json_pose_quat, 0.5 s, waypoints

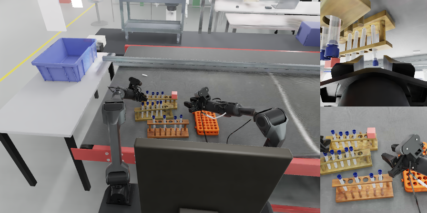R 398 -47 199, 68 66 -31, -69 72 1, 32. L 559 223 126, 67 -48 -57, 59 81 1, 36. Camera -548 135 927, 78 -2 -63, -2 -100 0
{"right": {"position": [0.398, -0.047, 0.199], "rotation": [0.543, -0.299, 0.752, 0.225], "gripper": 0.032}, "left": {"position": [0.559, 0.223, 0.126], "rotation": [0.441, 0.277, 0.842, -0.140], "gripper": 0.036}}

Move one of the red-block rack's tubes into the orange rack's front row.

{"right": {"position": [0.399, -0.048, 0.199], "rotation": [0.542, -0.298, 0.753, 0.223]}, "left": {"position": [0.602, 0.187, 0.121], "rotation": [0.485, 0.369, 0.758, -0.234], "gripper": 0.042}}
